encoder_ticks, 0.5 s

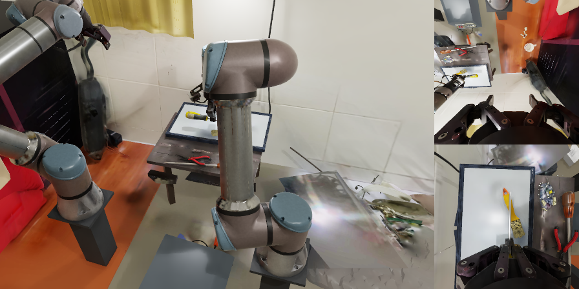R joints 114 -63 95 -122 -90 -69, 515 26 82, 0 1 -100, -100 -7 0, 5. L joints 73 -126 112 -102 -82 -15, 371 408 422, 46 -1 -89, 0 100 -1, 88. Camera -593 -321 938, 73 21 -65, 28 -96 0
3344,1326,3133,663,1021,1260,5,2873,612,3320,890,1110,1876,88

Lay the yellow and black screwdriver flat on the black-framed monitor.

3353,1444,2980,699,1021,1295,0,2873,612,3320,890,1110,1876,88
